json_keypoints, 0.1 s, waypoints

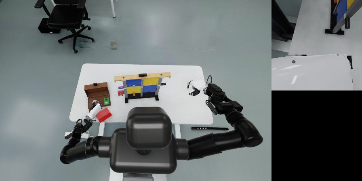R 400 -324 278, -3 50 -87, 98 18 7, 37, tips -54 109 197, -55 181 186, -64 128 153, -84 130 144, -104 131 134. L 392 398 32, 73 33 -60, 39 -92 -4, 31, tips 39 125 192, 44 183 195, 56 130 159, 76 134 150, 96 137 141. Camera -93 30 1190, 47 2 -88, 3 -100 -1
{"right": {"points": [403.5, -383.0, 382.5, 372.5, -328.7, 276.2, 428.0, -318.4, 280.4], "thumb": [-53.7, 108.9, 196.7], "index": [-55.0, 180.9, 186.3], "middle": [-63.5, 128.3, 152.6], "ring": [-84.0, 130.5, 144.3], "little": [-103.5, 130.9, 133.9]}, "left": {"points": [305.1, 357.6, 104.2, 402.4, 374.5, 31.4, 382.6, 420.9, 33.2], "thumb": [38.5, 125.1, 192.0], "index": [43.8, 183.1, 194.6], "middle": [55.6, 130.4, 159.0], "ring": [75.7, 134.3, 150.1], "little": [95.6, 137.5, 141.0]}}

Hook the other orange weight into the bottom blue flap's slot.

{"right": {"points": [403.1, -383.3, 381.8, 369.6, -329.5, 275.3, 430.2, -318.2, 279.9], "thumb": [-53.8, 109.9, 196.6], "index": [-55.2, 179.7, 186.6]}, "left": {"points": [309.8, 359.5, 99.3, 408.3, 372.7, 26.2, 386.0, 425.0, 27.7], "thumb": [38.5, 126.3, 191.7], "index": [44.0, 182.0, 194.9]}}
